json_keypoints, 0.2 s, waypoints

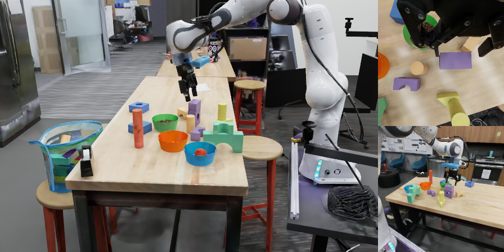R 544 -176 122, -25 2 -97, -12 -99 1, 85. Camera 202 1276 569, 22 -91 -36, -97 -24 0
{"arm": {"points": [574.1, -178.9, 238.0, 551.0, -124.2, 121.2, 537.8, -228.7, 122.4]}}

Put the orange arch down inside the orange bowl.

{"arm": {"points": [580.5, -215.3, 269.4, 580.7, -168.9, 150.3, 547.2, -250.6, 151.1]}}
